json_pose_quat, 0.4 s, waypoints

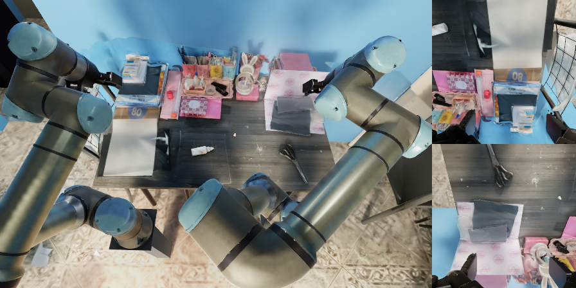R 377 -369 411, 47 0 -88, 2 100 1, 88. L 372 348 424, 48 -3 -87, 2 100 -2, 87. Camera -184 -14 996, 51 -1 -86, 2 -100 2
{"right": {"position": [0.377, -0.369, 0.411], "rotation": [0.241, 0.010, 0.970, 0.004], "gripper": 0.088}, "left": {"position": [0.372, 0.348, 0.424], "rotation": [0.250, 0.007, 0.968, -0.013], "gripper": 0.087}}

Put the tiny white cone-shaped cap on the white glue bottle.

{"left": {"position": [0.379, 0.317, 0.403], "gripper": 0.081}}
